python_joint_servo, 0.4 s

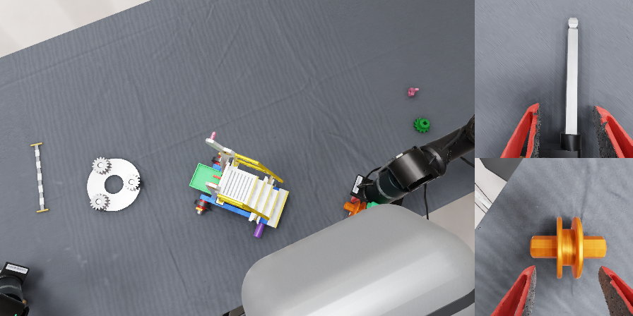R joints 6 117 -26 -31 -84 -37, 168 -250 63, -11 13 -98, 78 62 -1, 49. L joints -5 102 -74 62 56 -101, 383 598 25, 42 38 -82, 67 -74 1, 37. Camera 217 68 923, 21 -10 -97, -44 -90 0
right.servo_j([0.098, 2.040, -0.461, -0.541, -1.458, -0.654])
right.gripper.move(0.049)
left.servo_j([-0.091, 1.779, -1.284, 1.084, 0.986, -1.769])
left.gripper.move(0.037)

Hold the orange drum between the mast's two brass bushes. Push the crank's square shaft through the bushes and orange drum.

right.servo_j([0.077, 2.039, -0.474, -0.559, -1.442, -0.669])
left.servo_j([-0.084, 1.793, -1.309, 1.087, 0.972, -1.764])
